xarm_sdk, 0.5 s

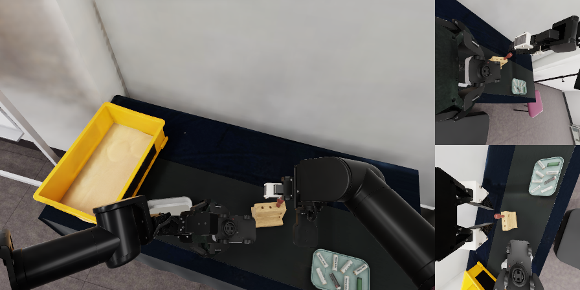R 604 -51 183, 34 10 -93, -27 96 0, 52. L 444 70 192, 38 -63 -68, -92 -29 -25, 76. Camera 179 20 1058, 51 17 -84, 31 -95 0
right.set_servo_cartesian([604.0, -51.0, 182.9, 179.7, 21.0, -164.3])
right.set_gripper_position(536)
left.set_servo_cartesian([444.5, 70.0, 191.7, -159.9, -43.9, -86.6])
left.set_gripper_position(783)

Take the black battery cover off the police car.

right.set_servo_cartesian([606.5, -49.9, 192.6, 179.5, 21.4, -164.3])
right.set_gripper_position(534)
left.set_servo_cartesian([444.6, 70.1, 191.7, -160.0, -43.9, -86.6])
left.set_gripper_position(367)
